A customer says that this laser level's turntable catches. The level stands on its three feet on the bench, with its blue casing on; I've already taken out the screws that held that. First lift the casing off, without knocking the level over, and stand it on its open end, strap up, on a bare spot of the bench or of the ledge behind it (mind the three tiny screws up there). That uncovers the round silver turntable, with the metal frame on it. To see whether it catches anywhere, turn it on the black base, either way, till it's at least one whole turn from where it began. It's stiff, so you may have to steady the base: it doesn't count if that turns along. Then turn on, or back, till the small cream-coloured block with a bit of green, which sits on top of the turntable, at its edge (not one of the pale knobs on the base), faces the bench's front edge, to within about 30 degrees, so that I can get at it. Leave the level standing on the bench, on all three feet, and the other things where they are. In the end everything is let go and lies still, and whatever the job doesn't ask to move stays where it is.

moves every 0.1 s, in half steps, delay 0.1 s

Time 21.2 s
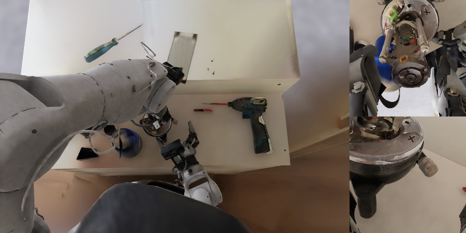C577 R499737296463509592590480538121e530704164 L485705299499600503584502445058e452580265

L501504494498500500460
L501504494498500500460
L501504494498500500460
L501502494
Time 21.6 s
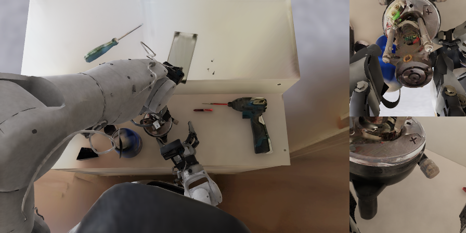C577 R498737296463509592590480538121e530704164 L484705299499600503584502445055e452580265

L501502494
L501502494
L501502494
L501502494
L501502494
L501502494
L501502494
L501502494
L501502494
L501502494
L501502494
L501502494
L496504499498504498490
L492504502498508498490
L492504502498516500490
L494502501500524502490
L496502501500532502490
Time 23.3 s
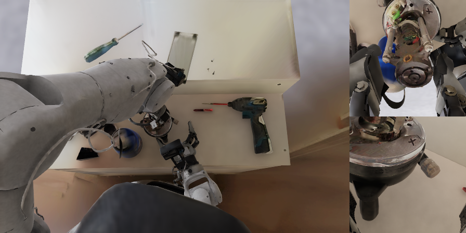C577 R498737296463509592590480538121e530704164 L484705299500600502578501438055e452580266

L496502501500538500490
L496502503500540500490
L496502503500538502490
L498502500500538502490
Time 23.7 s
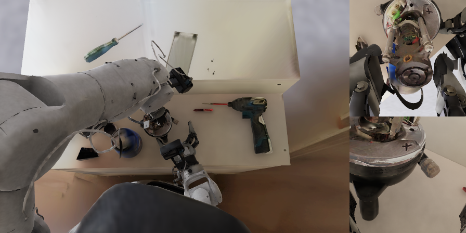C577 R498737296463509592590480538121e530704164 L484705300501600502558501419055e452580265

L498502502500538502490
L496502503500540500490e493502506
L496502503500540500490e491502508
L498502500500538500490
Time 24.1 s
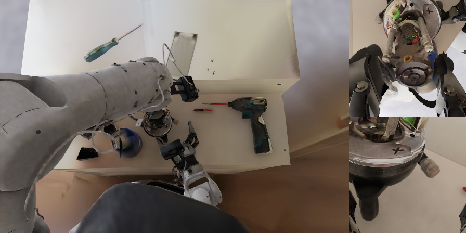C577 R498737296463509592590480538121e530704164 L484705300501600502532501405055e453580265

L498502500500538502490
L498502500500538502490
L498502500500538500490
L500502500500540500490
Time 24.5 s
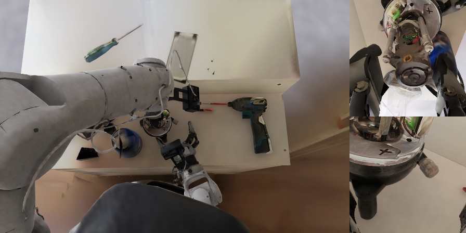C577 R498737296463509592590480538121e530704164 L485705301501600502503501400055e452580266

L500502500500538500490
L500502500500538500490
L500502500500538500490
L500502500500538500490
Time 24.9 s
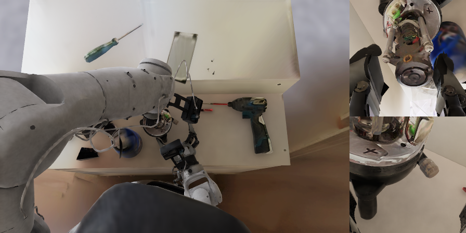C577 R498737296463509592590480538121e530704164 L485705301501600501474501403055e451581266

L500502500500538500490
L500502500500538500490
L500502498500540500490
L498502498500540498490
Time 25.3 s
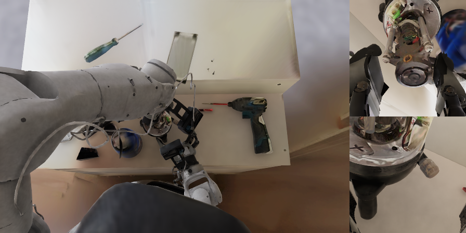C577 R498737296463509592590480538121e530704164 L486705302501600501447501415055e449581268

L500504498500538498490
L499504496500538500490
L501502496500538500490
L499502496498538498490
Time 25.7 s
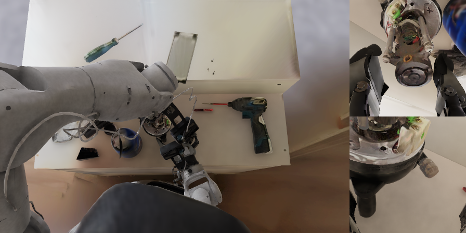C577 R498737296463509592590480538121e530704164 L487705302502600501425502434055e446582271

L499504496498540498490
L499504494500538500490
L501502494500538500490e498500500
L499502494498540500490e502498498
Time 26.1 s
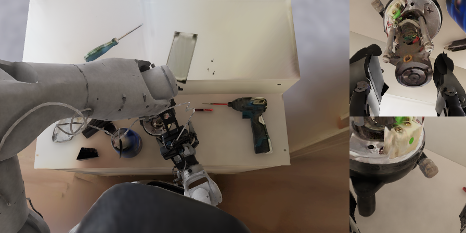C577 R498737296463509592590480538121e530704164 L487705302502600500409502458055e442583273

L499504494498540500490
L497504495500538500490
L497504495500538498490
L497504495498540498490
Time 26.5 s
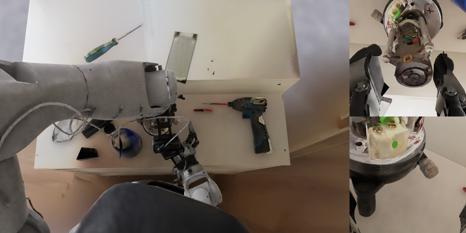C577 R498737296463509592590480538121e530704164 L488705301501600500401501486054e442583273

L497502495498540500490e509496492
L497502495498540500490e514494489
L497502495500540500490
L495502495500540500490
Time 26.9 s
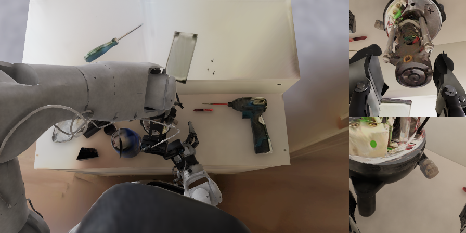C577 R498737296463509592590480538121e530704164 L489705301502600499401502515054e443582272

L495502495500540500490
L493504495498540502490
L493504495498540502490
L493504495500538502490
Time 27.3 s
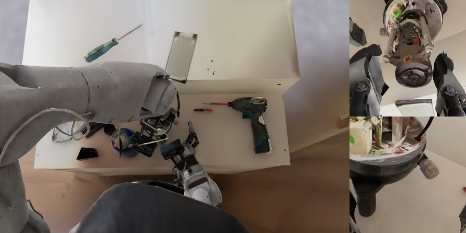C577 R498737296463509592590480538121e530704164 L489705300501600498410502544054e444582271

L491504496500538500490e516492487
L489504496498540500490e517492484
L489504496498540502490
L489504496501540504490
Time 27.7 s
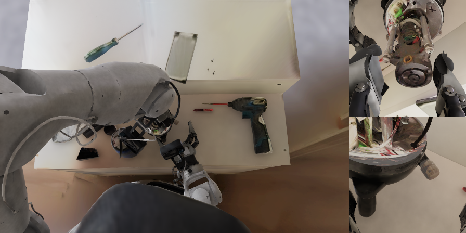C577 R498737296463509592590480538121e530704164 L490705299502600498426503567054e446581269

L489504496501540504490
L485504497500540502490
L483504497498540502490
L483504497499538504490e514496489
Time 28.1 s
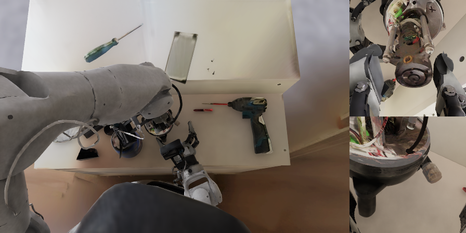C577 R498737296463509592590480538121e530704164 L490705298501600498449502586054e447580268

L484504499501538504490e516496487
L485504499501540504490
L485504499501540504490
L485504497500540502490
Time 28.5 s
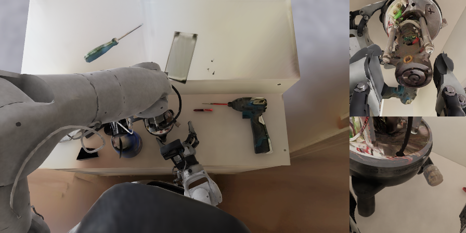C577 R498737296463509592590480538121e530704164 L490705298500600498476502597054e449579266

L487504497498538502490
L487504497498538502490e509498492
L487502497498540502490e509498492
L487502497499540504490
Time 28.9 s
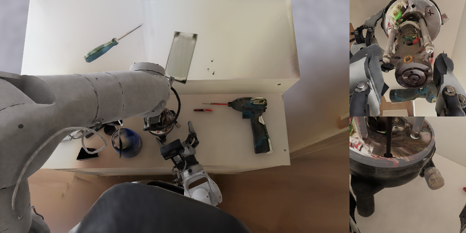C577 R498737296463509592590480538121e530704164 L489705297500600499505501600054e449579266

L487502497498538502490
L489502496498534502490
L489502496498530502490e505498495
L491502496498522502490e513498491
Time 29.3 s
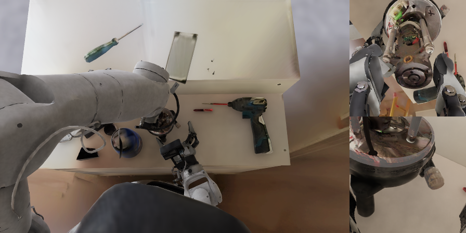C577 R498737296463509592590480538121e530704164 L488705297499600499532501595054e449579266

L491502496498514502490
L491502496498506502490
L491502496
L491500496498500502532
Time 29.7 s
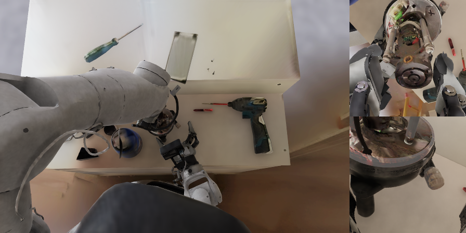C577 R498737296463509592590480538121e530704164 L488705297499600500540501592054e451579265

L491496496498500502532e514494487
L491468498498500502528e506480470
L495436505502500502509
L498452511
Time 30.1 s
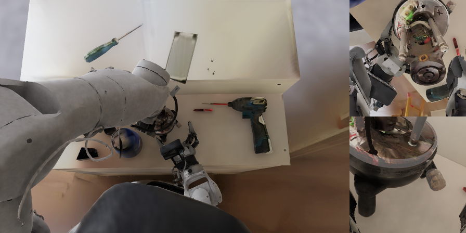C577 R498737296463509592590480538121e530704164 L487702295498600497540503592085e452577262

L500480508
L498496502
L498496502
L498496502
L500496502
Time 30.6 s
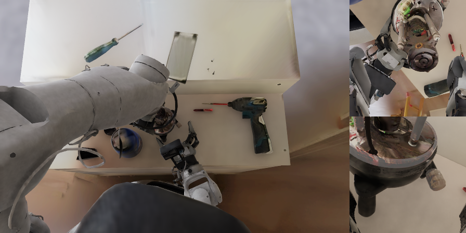C577 R498737296463509592590480538121e530704164 L487698296498600499540502592085e450575259

hold
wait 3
R496500499 L510500508500488500500
R492500500 L517500515500476500500
R487500498 L517500521502476500500
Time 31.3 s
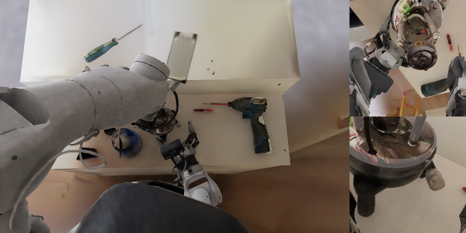C577 R498737296463509592590480538121e530704165 L488698297498600498534502594085e451575259

R489502498 L509500514502486500500
R489502498498500500492 L504500509500470500500
R485502499498500500492 L501502506500450500500e506502499
R487500498500500500494 L500500510502466502500e495502505
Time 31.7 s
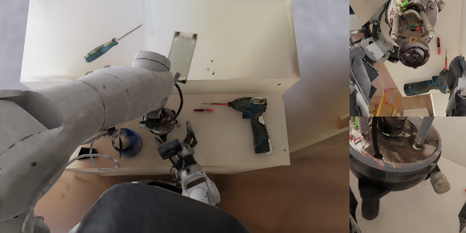C577 R497737296463509592590480538116e529704165 L490698299499600498513503599085e454576258

R492500502500500500487 L501500504502446500500
R494502501498500502488 L505500503502410500500
R494502501498500502483 L495500503501398504500
R496500501500498500490 L496500503500396502500
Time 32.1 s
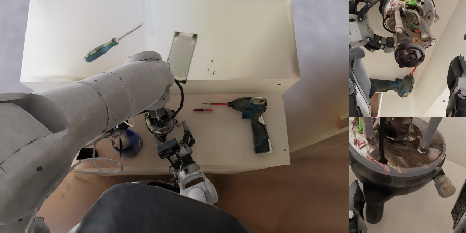C577 R496736297464510593591481538101e528704165 L490698300500600498462502592085e455576257

R498500500500498500483 L497498505500396500500
R498500500500500500486 L497500505500396502500e491500508
R498500500500500500487 L497500505500396502500
R498500500500500500487 L504500501500396500500
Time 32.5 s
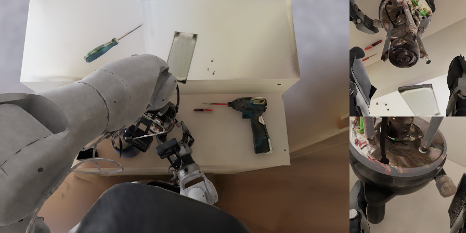C577 R496737297463510593590481538095e528704165 L489698302501600498408501538085e455576257

R498500500500500500487 L503500504502402500500
L503500504502408500500
R498500500500496500490 L500500502500422500500
R496500501500494500490 L496500503500432502500e498502502
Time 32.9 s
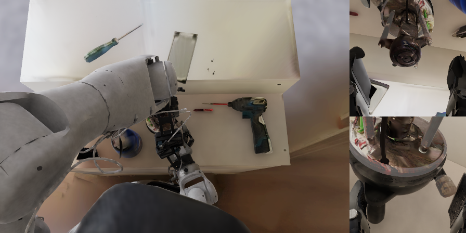C577 R495737297463510592590481538095e529704165 L488698302503600499405502468085e456576258

R498500500500490500490 L495498507500432502500e500500502
R498500500500488500490 L500500502500434500500
R498500502502486500490 L499500506502434502500
R496500503502486500490 L497498507503434504500e514502489
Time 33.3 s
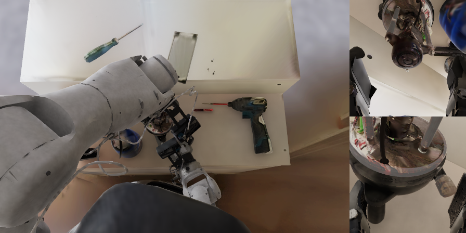C577 R494736297456509590587481545095e531705167 L487698301503600499433501426085e457576256

R498502502500488498490 L494498509503434504500e505502497
R498502500500488498490 L501498504500434498500
R500502500500492500490 L499500506500430500500
R502502500500494500490 L496498509503426504500e507502496
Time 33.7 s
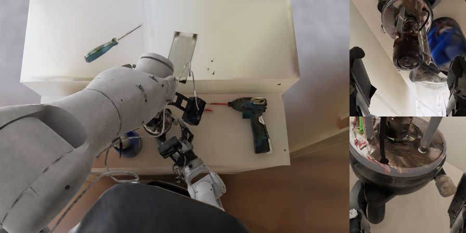C577 R493736297449509586583481552095e534706169 L486698300503600500477500403086e461577254

L496498509503414504500e491498508
L504498499500402498500
L502500500500398500500
L497500505500396502500e474498522
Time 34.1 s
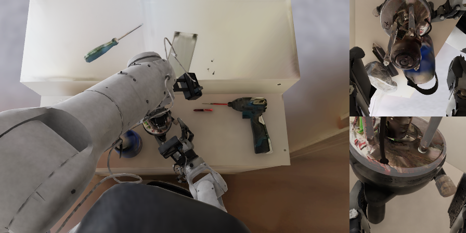C577 R493736297448509585582481553095e535706170 L486698299501600502544501410086e461577254

L497498505500396502500e462496532
L505500497497396496500
L505500497498406498500
L502500500500414500500
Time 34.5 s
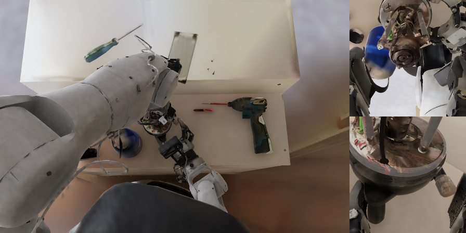C577 R494736297447509585582481553095e535706170 L486698298499600502594502466086e457576257

L502500502500438500500e477500519
L500500502500458500500e474500522
L505502497498478498500
L504502499
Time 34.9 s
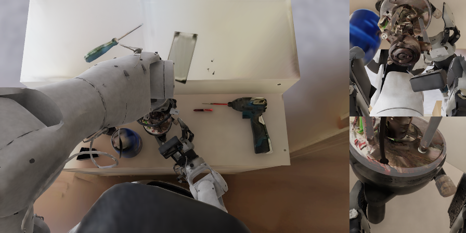C577 R494736297447509584582481553095e535706170 L487697298498600501600502507086e454576259

hold
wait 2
L502514502
L500524502
L498528502
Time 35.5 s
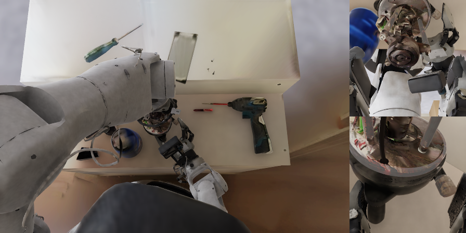C577 R494736297447509584582481553095e535706170 L488699298498600501600502508086e454577260

L498516502e489510518
L500514502e486508519
L502514500
L502514500
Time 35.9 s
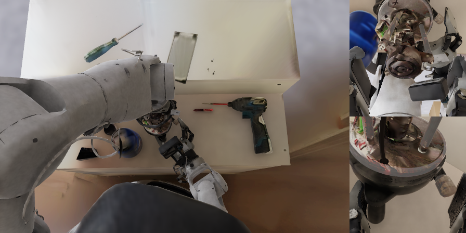C577 R494736297447509584582481553095e535706170 L487703298498600501600502509086e453579264

L502512502
L502510502
L500510500
L500512500
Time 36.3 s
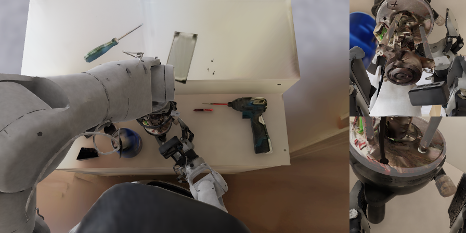C577 R494736297447509584582481553095e535706170 L487705298498600501600502509086e453580265

L500508500e490506512
L500504500500500500460e490504510
L502502500500500498460
L502502502500502498460
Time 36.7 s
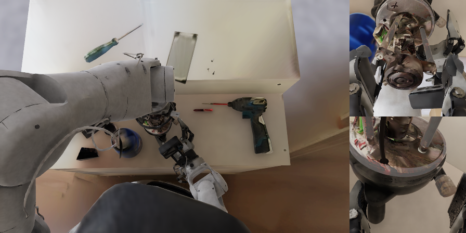C577 R494736297447509585582481553095e536706170 L487706298498600501600502509069e452581267

L502500500500502500460
L502500500500500500460
L502500500502500500460
L502500500
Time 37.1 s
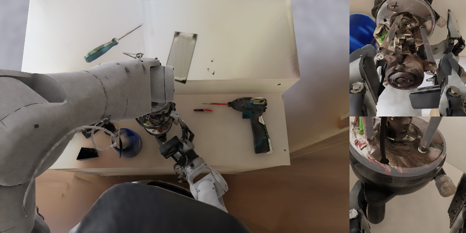C577 R494736297447509585582481553095e536706170 L487706298498600501600502508064e452581267

L500500500
hold
hold
L500500500500512500490
L500500500500522500490
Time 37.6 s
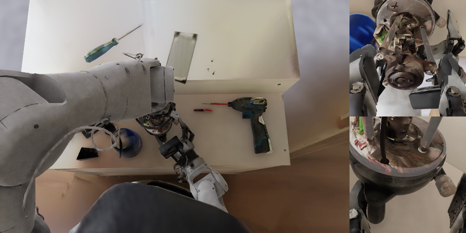C577 R494736297447509585582481553095e536706170 L487706298498600501600502507064e452581267

L500500500500530500490
L500500498500538500490
L500500498500540500490
L500500498500540500490
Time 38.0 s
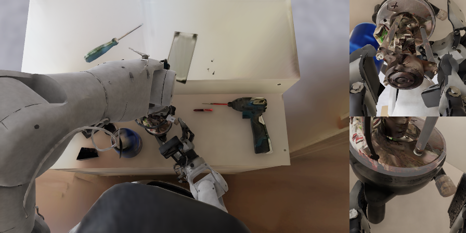C577 R494736297447509585582481553095e536706170 L487706298498600501599502483064e452581266

L500500498500540500490
L500500498500540500490
L498500498500540500490
L498500498500540500490
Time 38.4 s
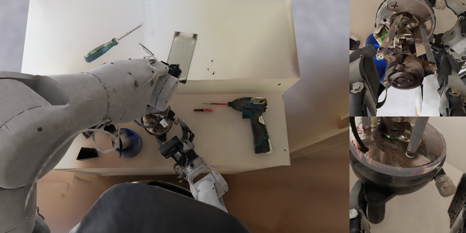C577 R494736297448509585582481553095e536706170 L486706298499600502589502455064e453581266

L498500498500540500490
L498500498500540500490e495500503
L496500499500540500490e493500504
L496500499500540500490
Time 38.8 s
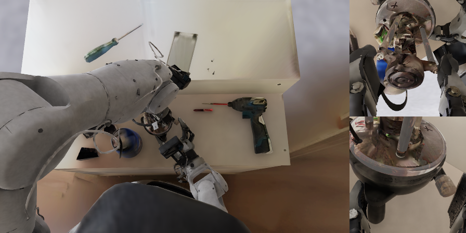C577 R494736297448509585582481553095e536706170 L486706298500600502572501431064e453581266

L496502499500540500490
L496502499502540500490
L496500499502540500490
L494500499500540502490
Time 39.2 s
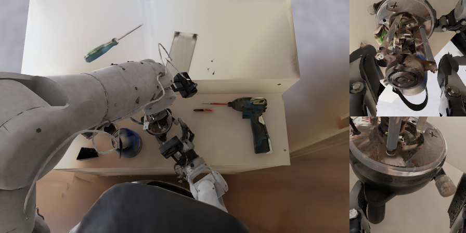C577 R494736297448509585582481553095e536706170 L485706299501600502548501413064e453581266

L494502501500538502490
L494502501500538502490e493500506
L494502501500540500490e491500506
L494502501500540500490
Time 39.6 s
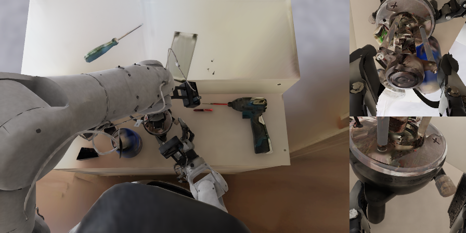C577 R494736297448509585582481553095e536706170 L485706299501600501521501402064e453581266

L494502501500538500490
L494502501502538500490
L494500501502540500490
L494502501500540502490
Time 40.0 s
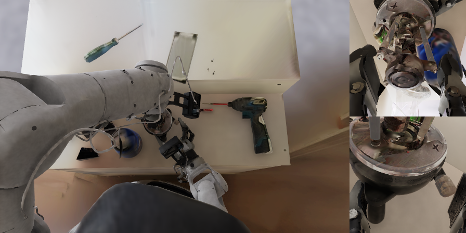C577 R494736297448509585582481553095e536706170 L485706300502600501491501400064e452581266

L495502503500538502490
L495502503500540502490
L495502503500540500490
L495502503502538500490
